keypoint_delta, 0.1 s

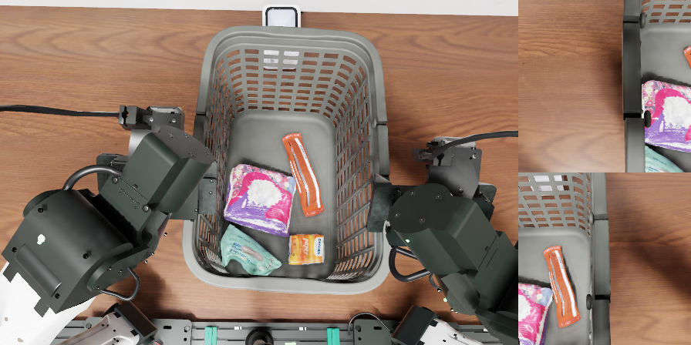R 209 524 176, 2 65 76, 100 0 -2, 93. L -112 540 202, 1 77 64, 100 3 -5, 93. Camera 898, 2 94 34, 100 -2 0

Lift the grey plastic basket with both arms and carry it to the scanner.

R502501499495498501504500500 L498490497503489512494493506
